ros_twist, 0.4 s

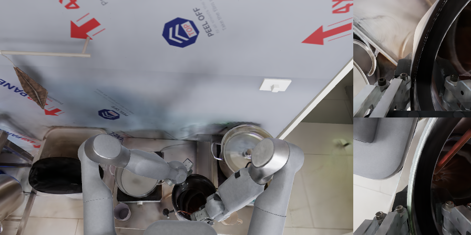R 202 -118 285, -5 11 -99, 91 42 0, 24. L 374 -9 284, 10 -10 -99, -68 -73 1, 23. Camera 57 13 1550, 50 1 -87, 4 -100 1

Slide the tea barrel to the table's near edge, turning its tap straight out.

right_twist: {linear: {x: 0.016, y: -0.051, z: 0.001}, angular: {x: -0.01, y: 0.00, z: 0.61}}
right_gripper: {position: 0.000}
left_twist: {linear: {x: -0.067, y: 0.037, z: 0.001}, angular: {x: 0.08, y: 0.10, z: 0.60}}
left_gripper: {position: 0.000}
